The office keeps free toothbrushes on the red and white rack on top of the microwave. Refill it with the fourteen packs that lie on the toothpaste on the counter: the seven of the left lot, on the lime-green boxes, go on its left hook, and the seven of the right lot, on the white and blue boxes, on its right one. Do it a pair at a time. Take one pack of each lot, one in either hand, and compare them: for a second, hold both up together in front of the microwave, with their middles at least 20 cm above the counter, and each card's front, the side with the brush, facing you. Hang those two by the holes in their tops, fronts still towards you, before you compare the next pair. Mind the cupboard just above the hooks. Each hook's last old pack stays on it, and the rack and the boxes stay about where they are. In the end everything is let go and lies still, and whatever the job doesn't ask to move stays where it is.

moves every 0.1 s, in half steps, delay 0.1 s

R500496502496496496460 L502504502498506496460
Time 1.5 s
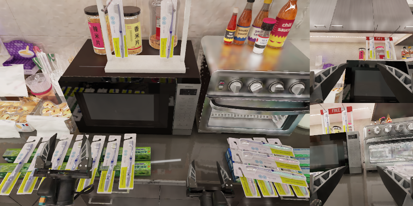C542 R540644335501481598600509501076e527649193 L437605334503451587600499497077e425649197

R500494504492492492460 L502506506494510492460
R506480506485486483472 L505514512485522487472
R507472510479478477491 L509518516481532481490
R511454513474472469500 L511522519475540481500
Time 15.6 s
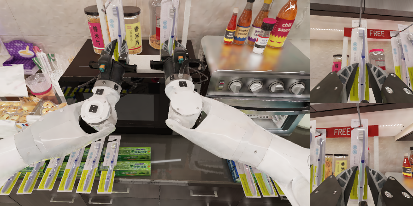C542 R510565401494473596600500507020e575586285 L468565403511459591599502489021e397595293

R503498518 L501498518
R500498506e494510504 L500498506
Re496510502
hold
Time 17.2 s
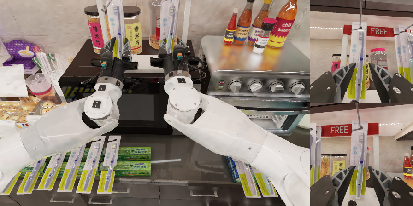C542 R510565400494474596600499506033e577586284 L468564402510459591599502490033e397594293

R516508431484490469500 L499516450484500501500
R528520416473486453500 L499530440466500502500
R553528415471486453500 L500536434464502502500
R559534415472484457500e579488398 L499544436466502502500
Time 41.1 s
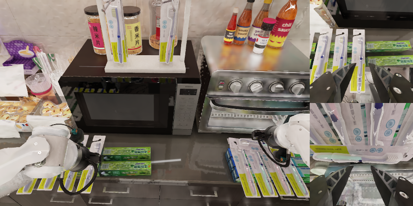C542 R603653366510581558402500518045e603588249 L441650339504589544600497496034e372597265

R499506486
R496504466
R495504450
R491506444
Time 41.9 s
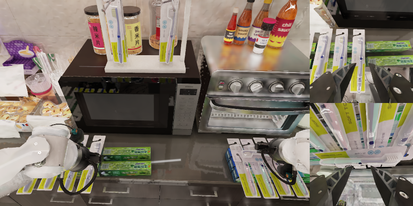C542 R601653352510581558402500517045e606587237 L441650339504589544600497496034e372597265

R499498486
R500482496
R502468500
R502460504
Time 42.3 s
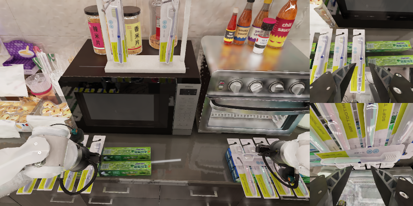C542 R600651349510581557401500517045e606587235 L441650339504589544600497496034e372597265

R502464500
R502478500
R502492500
hold
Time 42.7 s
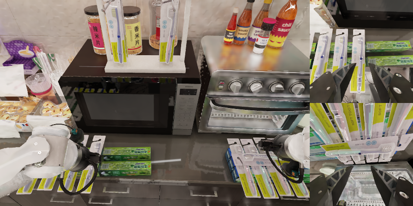C542 R600646350510581558401500517045e606586234 L441650339504589544600497496034e372597265

hold
hold
R502500496498506506489
R502500496497510510488
R506496498495520520493
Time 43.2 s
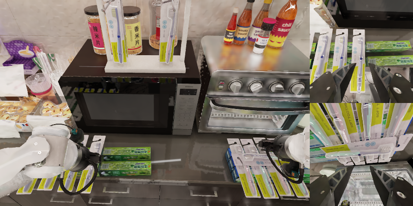C542 R601646349509582556402496521035e606586235 L441650339504589544600497496034e372597265

R504496496492530528500
R506494498490540535500
R504494498488544539500
R508494496484548541500
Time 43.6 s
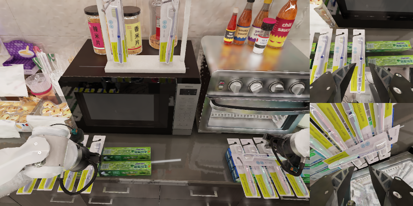C542 R601646347501588547416475548034e606586238 L441650339504589544600497496034e372597265

R508494496482552541500
R508492496478556537500
R506494496476556537500
R506494498474558535500
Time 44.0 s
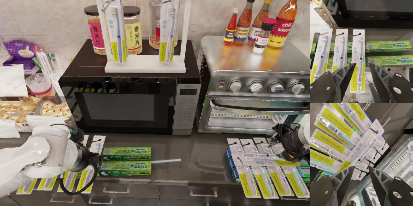C542 R601645345492593535446466577034e604585243 L441650339504589544600497496034e372597265

R510496493472560534500
R508494494472560532500
R510494493469560528500
R506494498475546519500
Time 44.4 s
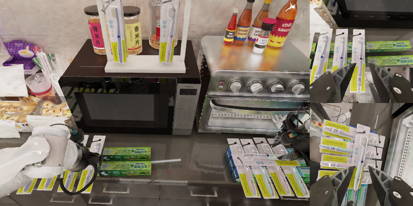C542 R603644343481596521493478597034e602584252 L441650339504589544600497496034e372597265

R504496498481534513500
R504498498488522509500
R502498500494512504500
hold
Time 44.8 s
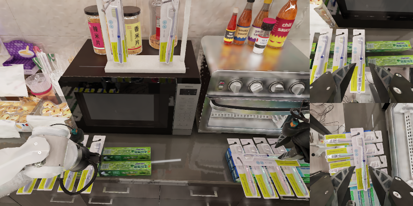C542 R603644342476596514516490598034e599584258 L441650339504589544600497496034e372597265

hold
hold
hold
R500504506500492500500 L498504500
R503510512500484500500 L496508500500498502500
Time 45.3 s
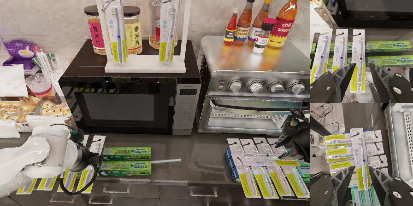C542 R603643343475596513515490598034e598584260 L441650339504589545600497496034e372597265

R505522514500482500500 L496522500
R507532512498482500500 L496532500500498502500
R506538508498488500500 L496538498
R506542504498494500500 L498538498
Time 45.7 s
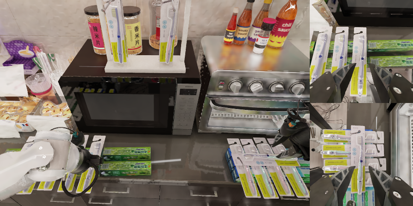C542 R604648346474596510503490599034e595584265 L440654339503589545600498497034e372598265

R504534498 L500530498
R500526498e500494500 L500522498e500494502
R500516498e500488500 L500512500e500490504
R504508496 L496508500
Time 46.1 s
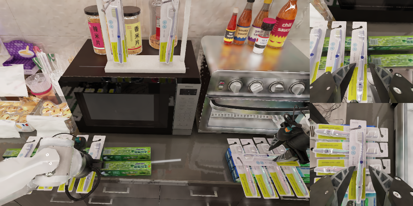C542 R604654346473596509502491600034e594585267 L440660338503590544600498497034e372599265

R502504500500500500466 L498502502500498500466
R500502500500500500466 L500502500500500500466
R500502500500500500480 L500500500500500500480
R500502498500500500480 L500500500500500500481
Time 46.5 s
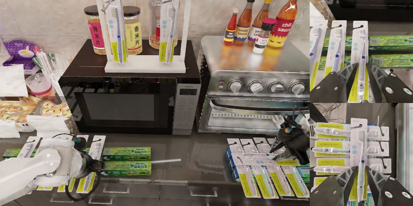C542 R604654346473596509502491600020e594585267 L440661339502590545600499498020e372598265

R500502498500500500480 L500500500500500500481
hold
hold
hold
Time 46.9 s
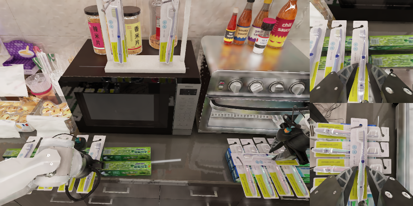C542 R604654346473596509502491600020e594584266 L440661339502590544600499497020e372598265

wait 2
R502492500 L500494500
R502484500 L500488500
R498466502508498500490 L500474500502504500490
R492450504516496501490 L502460500504506500490
R468442504530498504490 L506450502512524497490
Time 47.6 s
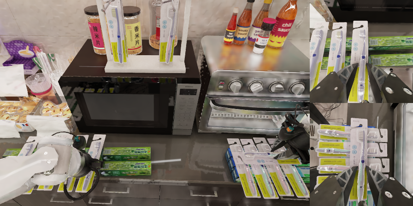C542 R604649345473595514501486599020e597583260 L440656338503589545600499495020e371596263

R444442507542502506490 L510448499518540493490
R418450502544506508490 L510452499524538491490
R402454503543508510490 L514456501528532491490
R392460502543512512490 L518462499528528491490
